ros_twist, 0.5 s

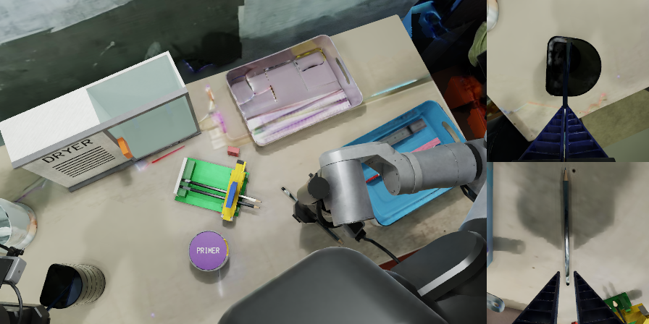R 210 -208 57, 1 0 -100, -25 97 0, 21. L 299 362 163, 2 -13 -99, -58 -81 10, 4. Camera 172 -11 982, 21 -13 -97, -53 -85 0

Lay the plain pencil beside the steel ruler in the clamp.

right_twist: {linear: {x: -0.002, y: 0.001, z: -0.048}, angular: {x: -0.01, y: -0.01, z: -0.01}}
right_gripper: {position: 0.022}
left_twist: {linear: {x: 0.000, y: 0.000, z: 0.000}, angular: {x: 0.00, y: 0.00, z: 0.00}}
left_gripper: {position: 0.000}
